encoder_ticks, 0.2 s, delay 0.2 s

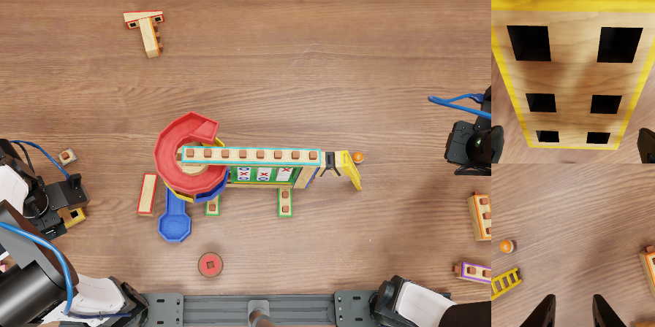R joints -21 78 74 -69 -1 -3, 270 -355 220, 28 -9 -96, -32 -95 0, 25. L joints 39 96 50 -41 -15 99, 185 453 38, -13 22 -97, -86 -50 0, 87. Camera 26 42 910, 31 -2 -95, -1 -100 2
1805,2938,2887,1264,2033,2015,25,2487,3142,2613,1583,1878,3172,87

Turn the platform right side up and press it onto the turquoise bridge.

1805,2938,2887,1264,2033,2015,25,2495,3164,2600,1615,1879,3182,88
